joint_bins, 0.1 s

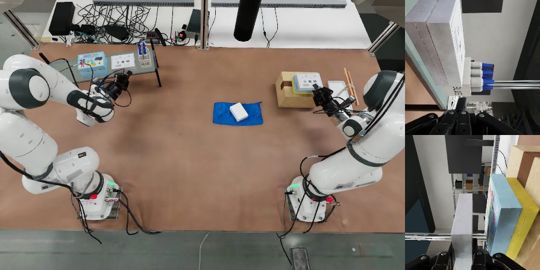R joints 7 13 -42 -158 119 87 -77, 499 -584 214, 88 48 1, 2 -2 -100, 25. L joints 26 11 -25 -153 -147 106 86, 569 403 216, 87 -49 0, 1 1 100, 0. Camera -204 25 1159, 40 -2 -91, 1 -100 2

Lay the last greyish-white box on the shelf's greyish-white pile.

131 126 130 128 126 129 128 0 126 129 127 130 134 130 126 0
